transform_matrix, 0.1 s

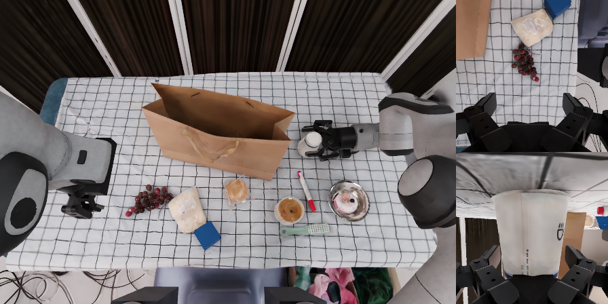R 560 -296 64, -1 98 -18, -100 -1 0, 84. L 337 244 322, 2 0 -100, -100 2 -2, 85. Camera 203 -24 842, 38 0 -93, 0 -100 0
right matrix: 0.001 -1.000 -0.015 0.560 -0.182 -0.014 0.983 -0.296 -0.983 0.002 -0.182 0.064; gripper: 0.084
left matrix: -0.021 -1.000 0.023 0.337 -1.000 0.021 -0.001 0.244 0.000 -0.023 -1.000 0.322; gripper: 0.085

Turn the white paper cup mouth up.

right matrix: 0.000 -1.000 -0.015 0.560 -0.187 -0.014 0.982 -0.297 -0.982 0.003 -0.187 0.067; gripper: 0.085
